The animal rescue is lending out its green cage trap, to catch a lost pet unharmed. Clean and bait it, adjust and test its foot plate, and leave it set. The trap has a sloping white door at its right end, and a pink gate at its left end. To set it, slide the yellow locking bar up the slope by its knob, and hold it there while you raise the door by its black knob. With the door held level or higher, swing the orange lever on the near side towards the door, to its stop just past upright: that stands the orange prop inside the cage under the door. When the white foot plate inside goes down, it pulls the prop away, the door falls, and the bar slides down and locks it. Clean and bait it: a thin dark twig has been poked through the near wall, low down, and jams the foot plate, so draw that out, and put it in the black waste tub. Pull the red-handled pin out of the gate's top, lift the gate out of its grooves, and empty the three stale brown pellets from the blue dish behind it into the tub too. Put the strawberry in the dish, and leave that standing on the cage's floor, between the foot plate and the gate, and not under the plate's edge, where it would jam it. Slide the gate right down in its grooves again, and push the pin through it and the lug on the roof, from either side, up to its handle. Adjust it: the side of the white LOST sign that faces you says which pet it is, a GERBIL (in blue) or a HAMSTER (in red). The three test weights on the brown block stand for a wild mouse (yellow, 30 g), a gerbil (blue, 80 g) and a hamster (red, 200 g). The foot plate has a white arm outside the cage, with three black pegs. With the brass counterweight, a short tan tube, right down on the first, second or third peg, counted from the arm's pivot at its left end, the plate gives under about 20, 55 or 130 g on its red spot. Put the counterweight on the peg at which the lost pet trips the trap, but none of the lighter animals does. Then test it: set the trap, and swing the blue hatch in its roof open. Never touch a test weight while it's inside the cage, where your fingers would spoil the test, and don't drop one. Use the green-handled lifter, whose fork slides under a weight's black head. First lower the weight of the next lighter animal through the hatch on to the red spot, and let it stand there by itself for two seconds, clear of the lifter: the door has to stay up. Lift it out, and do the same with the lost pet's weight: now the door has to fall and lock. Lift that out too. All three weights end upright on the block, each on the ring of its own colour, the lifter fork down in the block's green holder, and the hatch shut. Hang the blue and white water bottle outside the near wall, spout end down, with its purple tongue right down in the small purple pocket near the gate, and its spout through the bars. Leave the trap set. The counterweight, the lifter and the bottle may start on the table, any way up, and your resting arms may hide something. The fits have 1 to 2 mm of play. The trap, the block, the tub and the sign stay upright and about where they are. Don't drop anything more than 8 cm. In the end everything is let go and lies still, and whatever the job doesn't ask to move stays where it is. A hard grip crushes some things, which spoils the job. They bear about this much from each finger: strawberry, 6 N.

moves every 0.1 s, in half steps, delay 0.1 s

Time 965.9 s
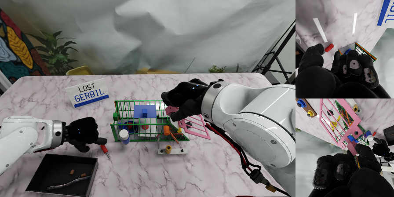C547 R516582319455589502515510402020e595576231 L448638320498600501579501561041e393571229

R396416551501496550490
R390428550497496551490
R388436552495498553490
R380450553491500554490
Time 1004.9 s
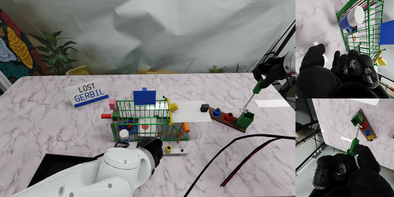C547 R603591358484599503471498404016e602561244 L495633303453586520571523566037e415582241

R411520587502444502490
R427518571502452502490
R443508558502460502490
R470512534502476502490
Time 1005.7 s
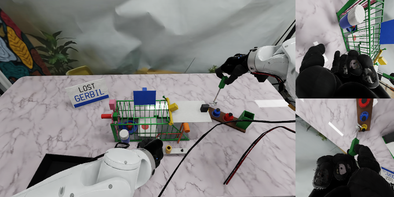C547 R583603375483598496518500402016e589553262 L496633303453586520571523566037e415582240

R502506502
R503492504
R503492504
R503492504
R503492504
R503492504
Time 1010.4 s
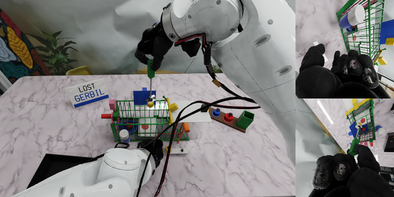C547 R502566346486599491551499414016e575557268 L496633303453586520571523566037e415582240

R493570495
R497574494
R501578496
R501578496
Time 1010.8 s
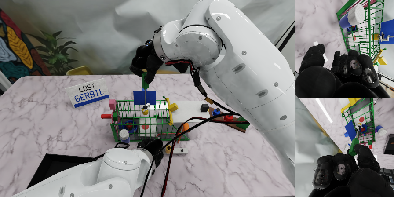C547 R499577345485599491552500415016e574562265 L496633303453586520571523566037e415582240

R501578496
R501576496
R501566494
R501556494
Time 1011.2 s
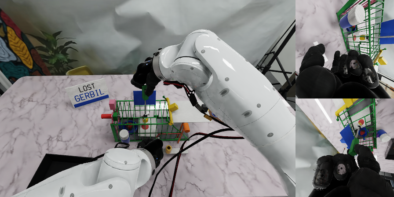C547 R499591345486599491552500415016e575566261 L496633303453586520571523566037e415582240

R501534496
R502516498
hold
hold
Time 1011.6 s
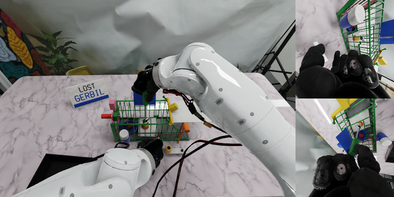C547 R499596344486598490552499415016e575568260 L496633303453586520571523566037e415582240

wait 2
R498508498
R498512498498502500490
R502516498499502504490
R506514499499500506490
R512514500499500506490
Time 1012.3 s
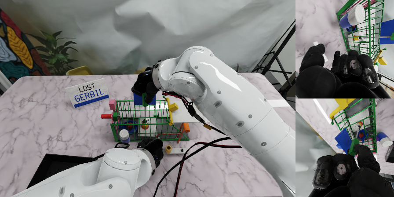C547 R499598344484598490552500415016e575569259 L496633303453586520571523566037e415582240

R514512500499502506490
R510508499
R506504497
hold
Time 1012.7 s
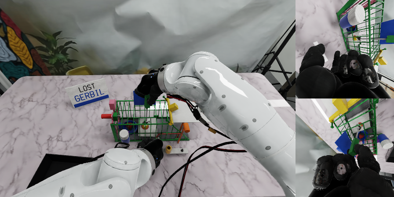C547 R501600345481598490551501414016e577570257 L496633303453586520571523566037e415582240

hold
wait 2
R500498502500500502490
R503498504
R511500507
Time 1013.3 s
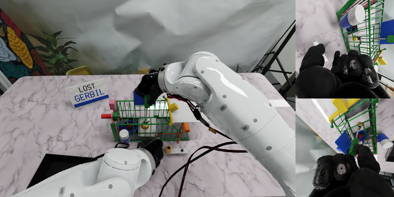C547 R501600345480598490551501414016e577570257 L496633303453586520571523566037e415582240

R515500508
R518500512
R518500514
R524500515500500502490
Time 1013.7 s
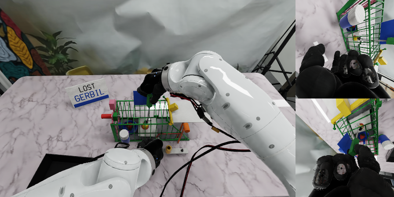C547 R503600346480597490552501414016e578569257 L496633303453586520571523566037e415582240

R528500516
R520500513
R507500507
hold
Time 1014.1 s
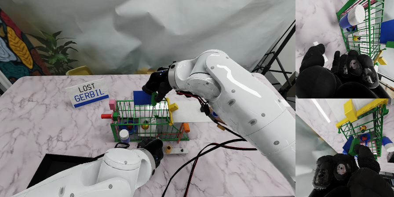C547 R508601348479597490551502414016e580568257 L496633303453586520571523566037e415582240

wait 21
R493500495
R487498492498498498490
R482498488
R480496489
R482498488
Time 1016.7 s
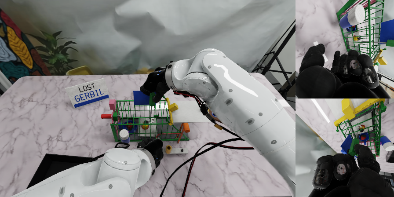C547 R505600347480597489552501415016e579568258 L496633303453586520571523566037e415582240

R482500486
R482500486
R482500486
R489500491
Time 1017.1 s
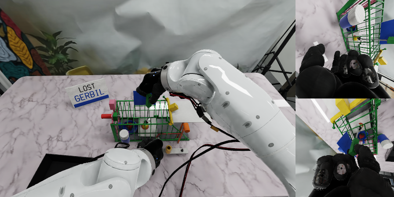C547 R502600345480597489552501415016e578569258 L496633303453586520571523566037e415582240

R495502497
R500494500
R500486500
R494478499501502496490
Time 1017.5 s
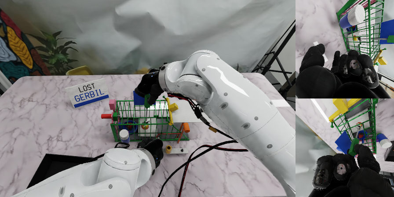C547 R501599344481597489552500415016e577569258 L496633303453586520571523566038e415582240

R486476500503502492490
R484462500501498494490
R488448500501498496490
R494428503
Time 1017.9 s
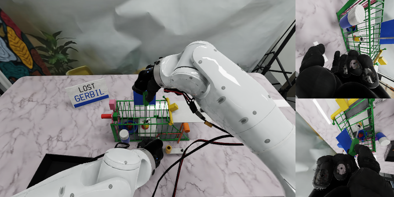C547 R499594344486598489552498415016e575567260 L496633303453586520571523566038e415582240

R494418503
R499414504
R499414504
R501414504
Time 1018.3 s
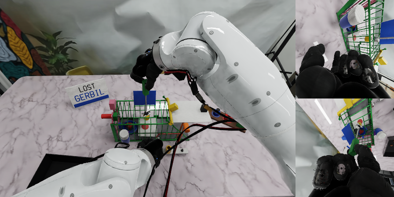C547 R499580344486598489552498415016e574563264 L496633303453586520571523566038e415582240

R499414504
R526430511502504502490
R551448515502508502490
R584470527502512500490
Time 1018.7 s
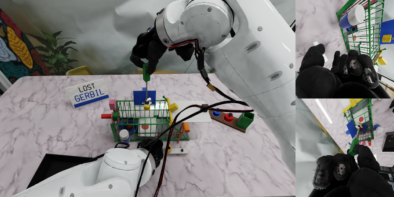C547 R501566345485598490551499414016e574557268 L496633303453586520571523566038e415582240

R600480535502514500490
R605490546500516502490
R604494550500518502490
R600504553500518500490
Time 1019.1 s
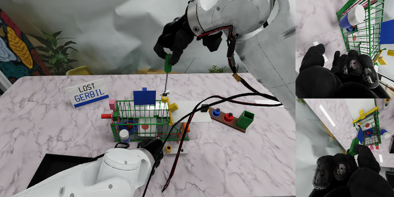C547 R519563352484598492543499410016e581555267 L496633303453586520571523566038e415582240

R598510555500516500490
R598522551498516500490
R598530549498516500490
R595542543500516500490
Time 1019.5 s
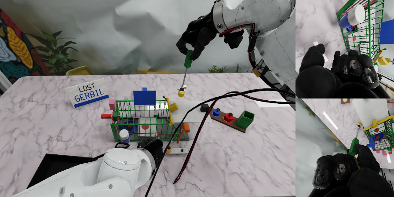C547 R538566363484598493534499406016e585553265 L496633303453586520571523566038e415582240

R592548540500516500490
R591558530498514500490
R590564526498512500490
R590570520498512500490
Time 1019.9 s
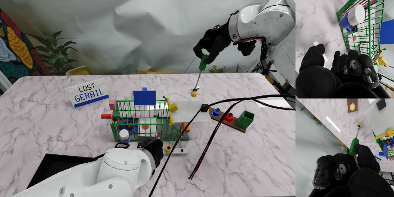C547 R555575370483598496525500403016e588553264 L496633303453586520571523566038e415582240

R589574516498512500490
R580574509498510500490
R574572506496510499490
R549564501496508499490
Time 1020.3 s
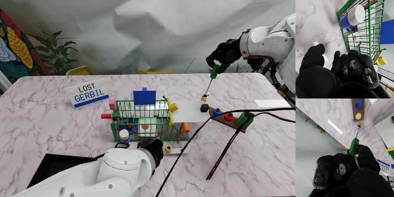C547 R570589374482598497519500402016e590554262 L496633303453586520571523566038e415582240

R526554500
R510546499
R504546497
R500528498
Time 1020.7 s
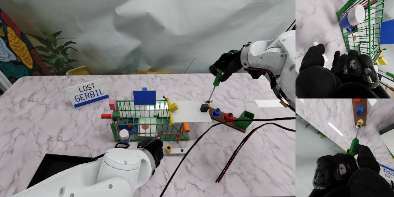C547 R575599374483598496516499401016e590555261 L496633303453586520571523566038e415582240

R500512498
hold
hold
R502506498
R504510497
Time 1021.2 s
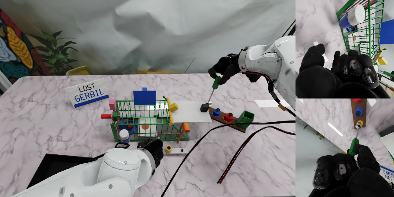C547 R575602374483598496516498401016e590555261 L496633303453586520571523566038e415582240

R504514497
R504516497
R504512497
R502506498
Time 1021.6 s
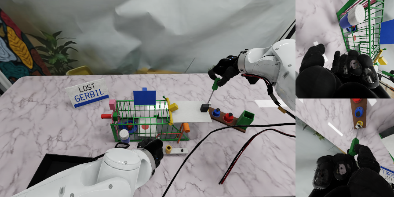C547 R575604374483598496516499401016e590556261 L496633303453586520571523566038e415582240

hold
hold
R508502501
R517502504
R523502505498502500490
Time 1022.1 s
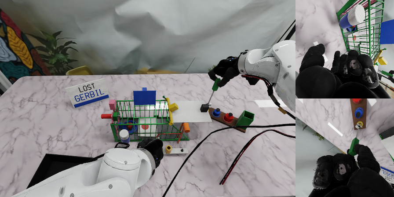C547 R576604374483598496516499401016e590556261 L496633303453586520571523566038e415582240

R523500505
R527498506
R531498508
R521498505
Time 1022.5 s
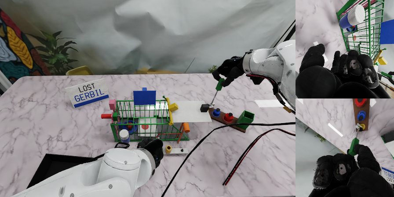C547 R581605375482598495516498401016e590554262 L496633303453586520571523566038e415582240

R506498501
hold
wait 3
R504478499
R506458499
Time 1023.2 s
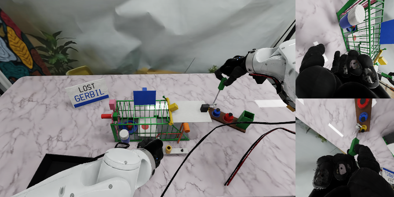C547 R583604375483598495516497401016e590552263 L496633303453586520571523566038e415582240

R525452492
R542460484
R562480469
R569494462
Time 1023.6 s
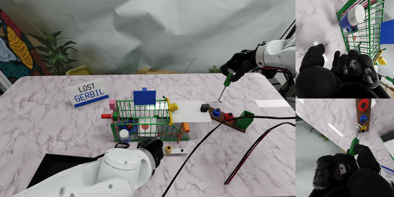C547 R587597373482598495516498401016e593551261 L496633303453586520571523566038e415582240

R550516471
R526530484
R503540494e507500493
R501546496e504500497
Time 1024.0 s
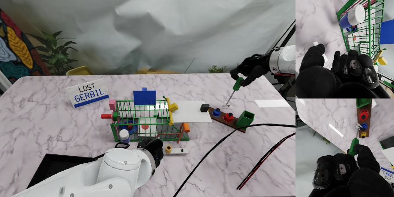C547 R595600368482598496516499401016e598552256 L496633303453586520571523566038e415582240

R504530497
R504510499
hold
hold
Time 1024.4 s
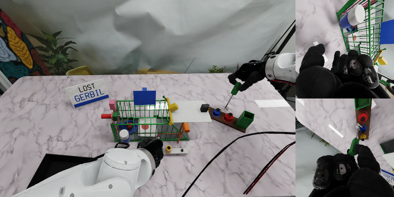C547 R595604368482598495516498401016e598552256 L496633303453586520571523566038e415582240

hold
R492498499
R484498498
R479498497
R483498496
R483498496
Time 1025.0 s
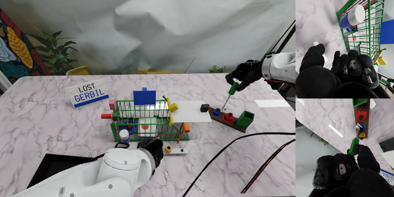C547 R591604368483598495516498401016e598553255 L496633303453586520571523566038e415582240

R483500496
R483500496
R483500496
R490498497
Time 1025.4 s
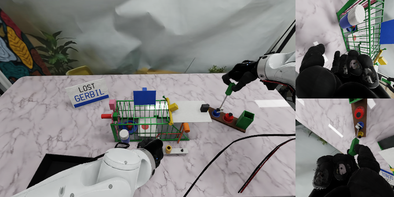C547 R588604367483598495516498401016e598554254 L496633303453586520571523566038e415582240

hold
R502490500
R502484500
R504470499
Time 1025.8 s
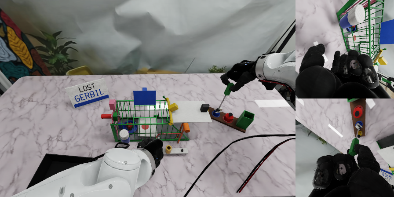C547 R587604367483598495516497401016e599555254 L496633303453586520571523566038e415582240

R504460501
R501448504504498501490
R494444503
R476430501502496500490
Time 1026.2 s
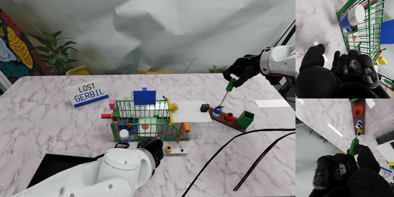C547 R586597366482598495516498401016e600553254 L496633303453586520571523566038e415582240

R458418504502494500490
R440408504504490501490
R432408501504490501490e499474518
R425410498504488501490e495474519
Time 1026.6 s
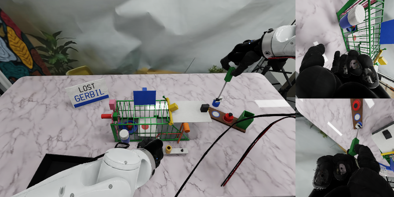C547 R577582366482598494520498402016e599550256 L496633303453586520571523566038e415582240

R426414494504488499490
R420422489502488500490
R411428486502486500490
R406438481504484499490
